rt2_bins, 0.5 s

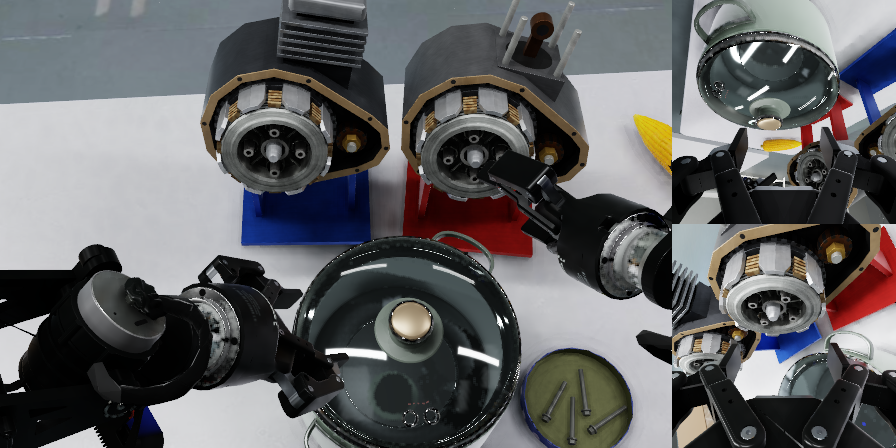R 463 -85 263, 66 42 -62, -29 -62 -73, 78. L 330 92 251, 34 -46 -82, 81 58 1, 69. Camera 96 67 902, 46 1 -89, 3 -100 0

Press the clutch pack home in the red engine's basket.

0 126 123 131 128 128 128 29 128 128 128 128 128 128 50
